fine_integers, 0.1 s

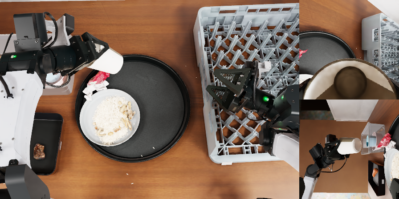R 333 -129 211, 48 88 0, 0 0 -100, 93. L 412 175 227, 49 -60 -64, 4 -71 70, 75. Camera 24 43 888, 36 -1 -93, -2 -100 0
33289,-12902,21085,-15344,3908,-3919,9269,41237,17458,22703,23102,2951,5842,7489

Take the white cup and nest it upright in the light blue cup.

32678,-13269,20496,-15380,4127,-3814,9312,42508,20772,22334,25519,2067,6989,7062
